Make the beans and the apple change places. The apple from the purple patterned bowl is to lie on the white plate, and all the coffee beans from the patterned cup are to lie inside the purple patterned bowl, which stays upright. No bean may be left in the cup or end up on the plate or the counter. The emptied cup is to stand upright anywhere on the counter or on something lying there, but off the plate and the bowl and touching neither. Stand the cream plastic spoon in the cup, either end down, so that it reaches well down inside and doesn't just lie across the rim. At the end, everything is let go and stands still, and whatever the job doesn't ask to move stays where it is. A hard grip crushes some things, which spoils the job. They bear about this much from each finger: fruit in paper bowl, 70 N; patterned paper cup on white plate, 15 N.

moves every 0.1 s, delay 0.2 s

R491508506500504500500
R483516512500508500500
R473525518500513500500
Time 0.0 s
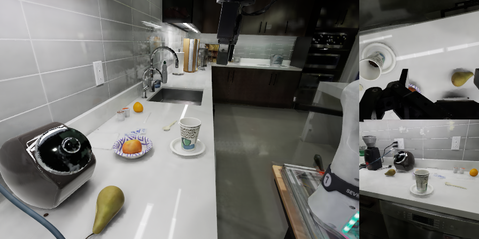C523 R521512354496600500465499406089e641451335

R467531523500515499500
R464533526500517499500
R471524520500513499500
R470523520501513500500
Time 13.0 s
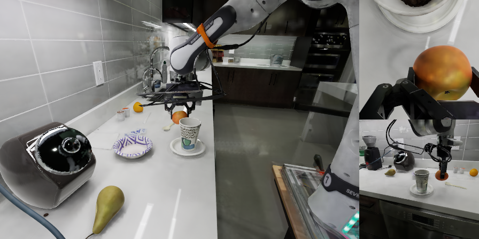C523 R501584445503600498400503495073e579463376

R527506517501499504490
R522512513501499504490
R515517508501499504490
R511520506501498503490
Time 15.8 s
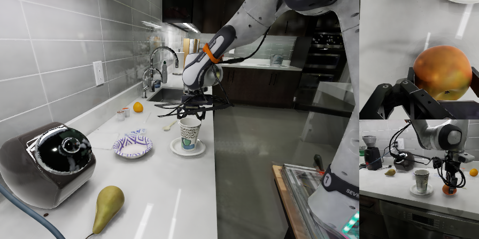C523 R513599455499600499400499494073e578467382

R501499498
hold
hold
hold
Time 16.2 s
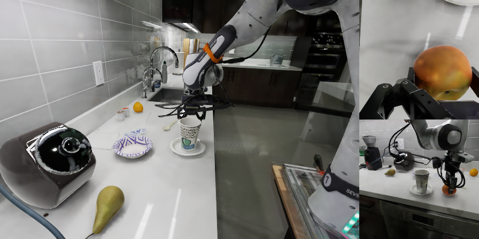C523 R514599454499600499400499494073e579466382

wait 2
R499499500500500500516
R499499500500500500516
R499499500500500500516
R500499501500500499509
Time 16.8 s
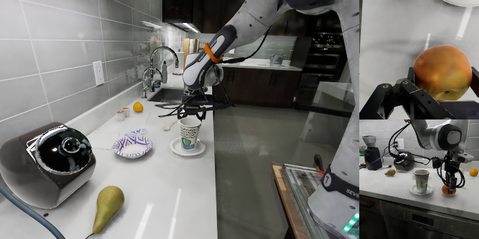C523 R514599454499600499400499493080e579466382

hold
hold
hold
hold
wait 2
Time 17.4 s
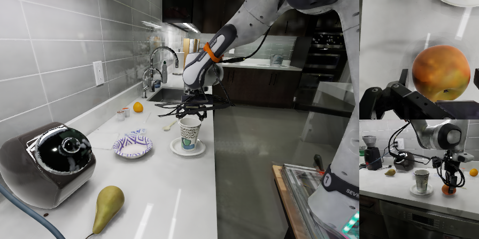C523 R514599454499600499400499493089e579466381

hold
R499491502505500500500
R499481503509500500500
R499463501516501501500
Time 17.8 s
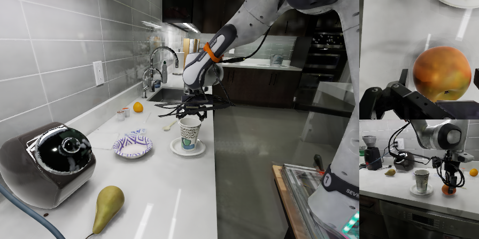C523 R514599454499600499400499493089e579465380

R499449496522501502500
R500439481525501503500
R500434467524501505500
R501434456523500506500
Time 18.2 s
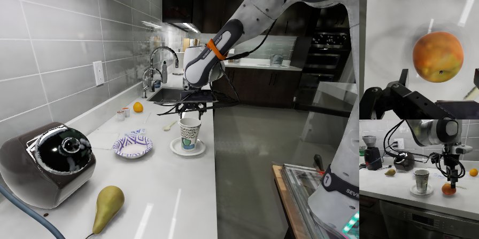C523 R513587457501598517400503493089e583460374

R502435450521500506500
R503441444521499506500
R504446440521499506500
R505459439519500505500
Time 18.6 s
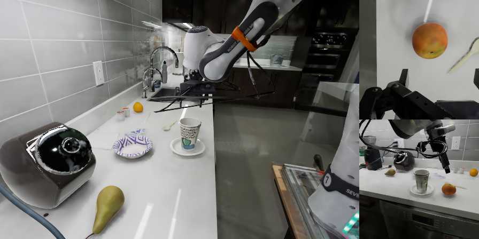C523 R511567446499591541400502493089e595452361

R505470440517500504500
R504478443515500504500
R504488445514500503500
R503494445514499503500
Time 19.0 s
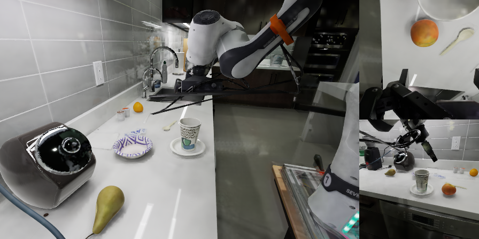C523 R511555431496581559400501493089e608448351

R502498445514499503500
R502506446515499503500
R501513448516499503500
R501517453515499502500
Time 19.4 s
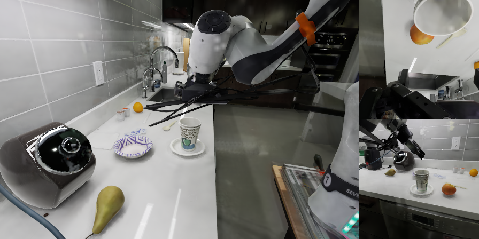C523 R511553416495571570400500493089e612447346

R500528461516498502500
R499539468516498502500
R497546474515498502500
R496552480513499501500
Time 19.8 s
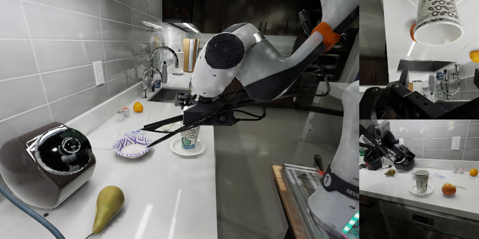C523 R512556404494556582400499493089e609447344

R495551486511499500500
R494547490509499500500
R493542492507499500500
R492536492505499500500
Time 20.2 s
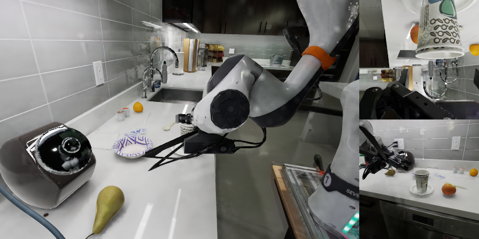C523 R513568400493544590400499493089e596449345

R492526492503498500500
R492523492502498500500
R493520493502498500500
R494520493
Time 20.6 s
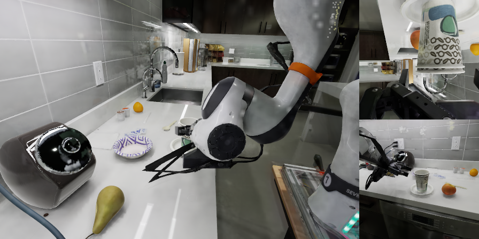C523 R512575400493539592400499493089e587452347

R495521492502499500500
R495522492
R495522492502498500500
R495521492
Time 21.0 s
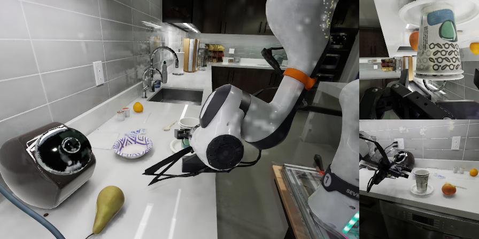C523 R512577400493536593400499493089e582454347

R496518493
R496515493
R496512493
R497511493
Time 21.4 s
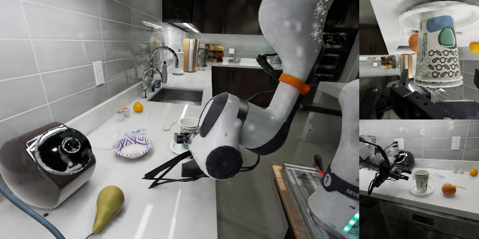C523 R512580400492534594400499492089e579456348

R497510493
R498510494
R498508496
R499505498
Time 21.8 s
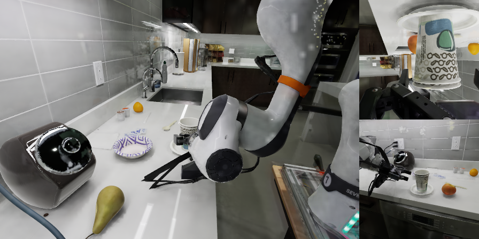C523 R511581399491534594400499491089e578456348

R499502499
hold
hold
hold
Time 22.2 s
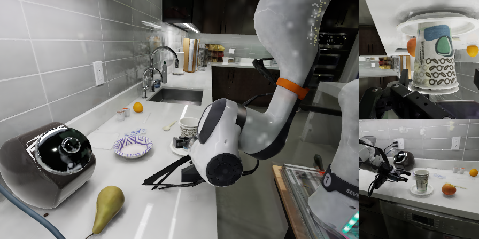C523 R511582398491535593400499491089e576457348

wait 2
R499506507
R497513513
R496519523
R496523530
R496520534
R496516534
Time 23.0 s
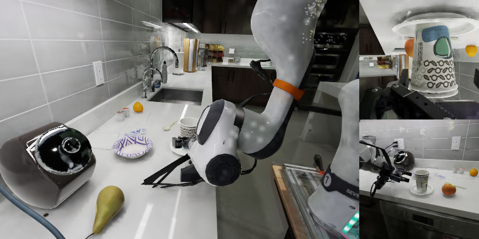C523 R510585402490534594401499490089e575458349

R495511532
R496507527
R497505523
R498505519
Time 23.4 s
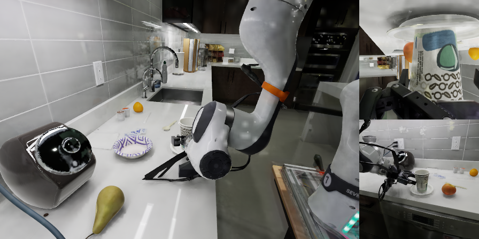C523 R509587411491534594400499490089e572460353

R498505516
R498505514
R498505514
R499505512
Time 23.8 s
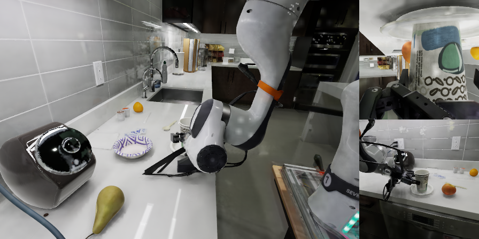C523 R508587416491534594400499491089e571461354

R500505509
R500505507
R500505505
R500504504
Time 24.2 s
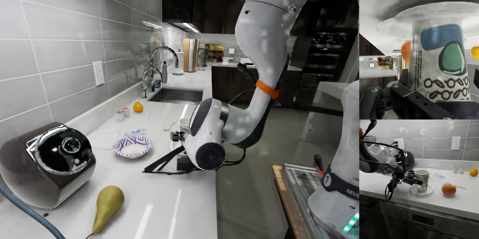C523 R508588417491534594400499491089e571461355

R503504505
R505503505
R505502504
R504502502
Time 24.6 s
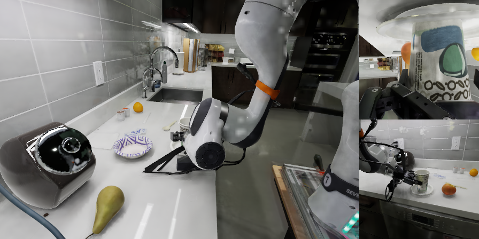C523 R508588418491534593400499491089e571461355

R503501500
R503501500
R503501500
R503501500
R503501500
R503500500
R503500500
R502499500
